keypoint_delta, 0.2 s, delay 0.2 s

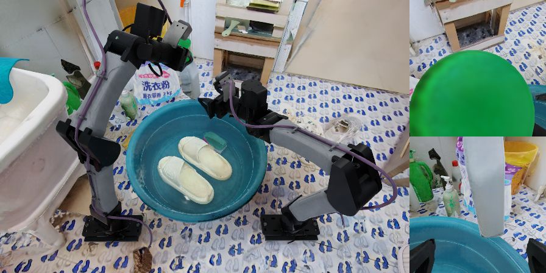R 23 542 555, -71 20 67, 69 1 73, 78. L -61 443 623, 51 58 64, 79 0 -62, 43. Camera 855, 1 82 57, 100 -1 0

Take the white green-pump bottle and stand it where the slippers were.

R479506523496499497502499504 L500500500465501526533501473
